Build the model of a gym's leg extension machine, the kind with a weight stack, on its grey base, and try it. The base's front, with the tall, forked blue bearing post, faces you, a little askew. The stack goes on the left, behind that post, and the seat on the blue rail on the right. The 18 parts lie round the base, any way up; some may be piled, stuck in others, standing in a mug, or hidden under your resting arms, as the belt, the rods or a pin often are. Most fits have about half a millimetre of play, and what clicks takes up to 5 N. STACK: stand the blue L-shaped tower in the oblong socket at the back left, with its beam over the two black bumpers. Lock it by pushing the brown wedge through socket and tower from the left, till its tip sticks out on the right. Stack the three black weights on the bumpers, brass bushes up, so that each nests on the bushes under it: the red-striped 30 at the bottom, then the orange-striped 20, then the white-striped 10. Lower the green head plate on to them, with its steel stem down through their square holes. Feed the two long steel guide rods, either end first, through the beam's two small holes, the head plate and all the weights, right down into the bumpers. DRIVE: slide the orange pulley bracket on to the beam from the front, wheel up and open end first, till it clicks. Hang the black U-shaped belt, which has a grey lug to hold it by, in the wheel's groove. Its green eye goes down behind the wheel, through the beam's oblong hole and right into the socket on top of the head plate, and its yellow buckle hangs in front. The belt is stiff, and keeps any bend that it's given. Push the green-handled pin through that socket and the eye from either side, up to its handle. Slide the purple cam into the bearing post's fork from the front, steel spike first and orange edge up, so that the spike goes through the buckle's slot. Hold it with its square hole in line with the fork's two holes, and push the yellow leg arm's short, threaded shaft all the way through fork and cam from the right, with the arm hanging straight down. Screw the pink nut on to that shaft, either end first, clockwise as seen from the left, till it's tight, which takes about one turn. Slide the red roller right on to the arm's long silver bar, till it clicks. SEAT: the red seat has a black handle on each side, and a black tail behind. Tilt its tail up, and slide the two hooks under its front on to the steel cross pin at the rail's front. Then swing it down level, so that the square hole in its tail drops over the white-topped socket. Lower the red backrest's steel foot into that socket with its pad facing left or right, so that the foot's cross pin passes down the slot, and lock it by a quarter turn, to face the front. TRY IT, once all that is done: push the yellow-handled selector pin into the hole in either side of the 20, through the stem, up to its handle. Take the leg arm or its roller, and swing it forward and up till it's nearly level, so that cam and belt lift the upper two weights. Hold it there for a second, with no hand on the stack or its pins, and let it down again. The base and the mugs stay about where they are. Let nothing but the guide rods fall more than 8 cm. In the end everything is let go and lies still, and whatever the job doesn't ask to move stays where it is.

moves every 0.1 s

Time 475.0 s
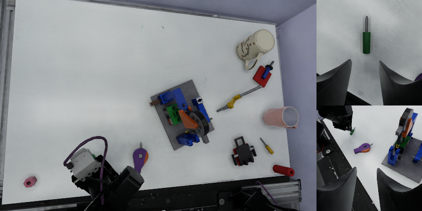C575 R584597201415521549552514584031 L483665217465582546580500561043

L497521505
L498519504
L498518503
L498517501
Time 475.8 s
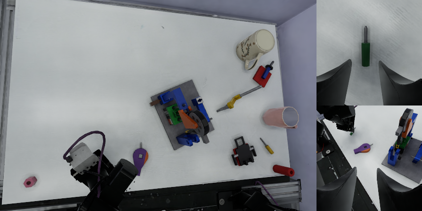C575 R584596201415520549552514584031 L481669221464581547580501560043

L501512497
L501512496
L500512495
L500512495
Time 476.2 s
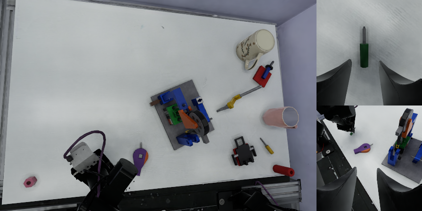C575 R584596201415520549552514584031 L481671221465581547580500560043

L500510495
L501506498
L501502500
hold
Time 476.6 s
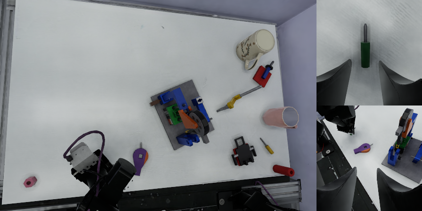C575 R584596201415521549552514584031 L482672220466582546580500560043

hold
hold
hold
L499500499500500501460
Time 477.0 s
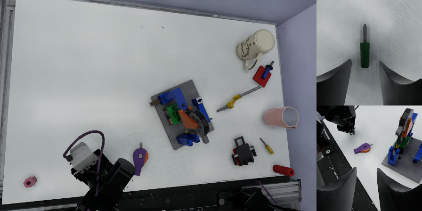C575 R584597201415521549552514584031 L482672220466582546580499560036

L499500499500500501460
L499500499500500501471
L499500499500500501487
L499500499500500501487
L499500499500500501487
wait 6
